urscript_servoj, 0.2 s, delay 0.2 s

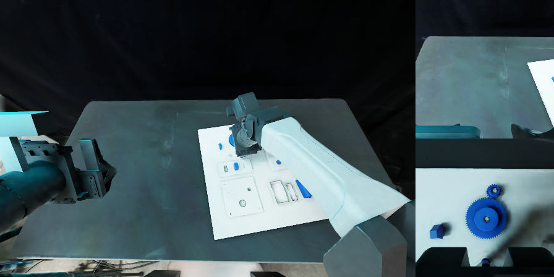R joints 19 136 115 -50 4 8, 474 -93 29, 34 5 -94, 17 -99 1, 10. L joints 1 72 72 -41 -1 0, 338 258 233, 75 2 -67, 2 -100 -1, 74. Camera 232 14 552, 51 3 -86, 1 -100 -2
servoj([0.3272, 2.3669, 2.0090, -0.8696, 0.0650, 0.1469]) # right
rq_move(221) # right
servoj([0.0134, 1.2600, 1.2523, -0.7181, -0.0089, 0.0019]) # left
rq_move(0) # left

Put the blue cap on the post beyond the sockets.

servoj([0.3812, 2.2482, 2.0527, -0.8827, 0.0929, 0.2018]) # right
rq_move(255) # right
